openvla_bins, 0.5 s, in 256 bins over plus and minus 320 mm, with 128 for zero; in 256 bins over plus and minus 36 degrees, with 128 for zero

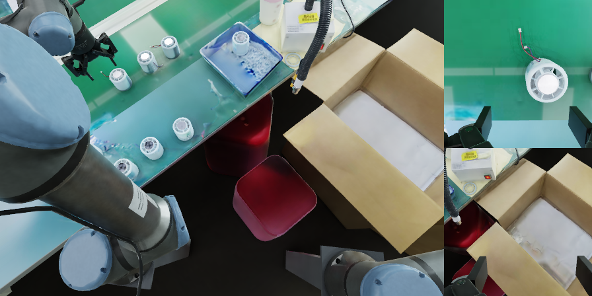R 422 -146 387, 11 -15 98, 99 8 -10, 87. L -373 -242 797, 6 34 94, 78 -60 17, 78. Camera 763, -6 -34 -94

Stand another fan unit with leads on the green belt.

128 128 128 128 128 128 255 110 203 109 128 128 128 225
